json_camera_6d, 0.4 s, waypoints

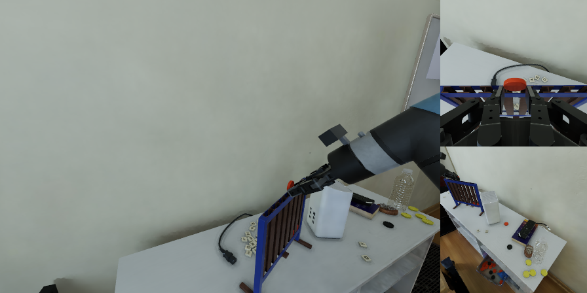R 199 106 444, -51 55 67, 69 -20 69, 29. Camera 503, 0 -96 -28
{"arm": {"position": [0.199, 0.106, 0.444], "rotation": [-0.512, -0.813, 0.278, 0.694, -0.200, 0.692], "gripper": 0.029}}

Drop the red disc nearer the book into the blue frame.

{"arm": {"position": [0.197, 0.114, 0.452], "rotation": [-0.512, -0.813, 0.279, 0.694, -0.200, 0.691], "gripper": 0.000}}
